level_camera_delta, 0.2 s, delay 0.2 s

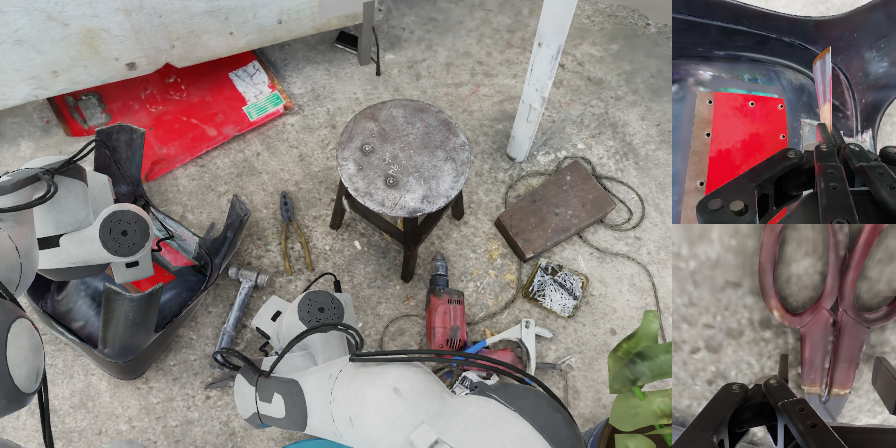R -91 1208 256, -20 98 -3, 16 0 -99, 61. L -412 1113 511, -32 85 43, 53 -21 82, 3. Camera 1226, 0 91 42, 100 0 0

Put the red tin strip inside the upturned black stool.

R499502501500500500501 L495504503500498501497
